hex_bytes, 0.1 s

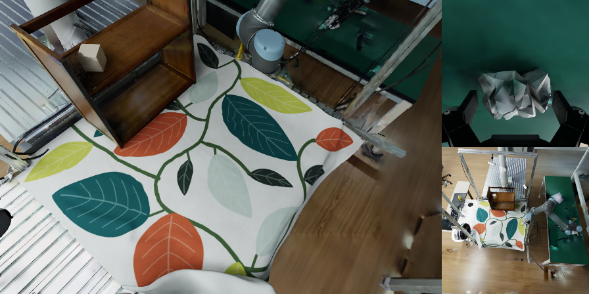R 645 753 1209, -40 91 15, -35 0 -94, 87. Camera 756, 4 87 48, 100 -5 0

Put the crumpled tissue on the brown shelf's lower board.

8077FE81F800800800000
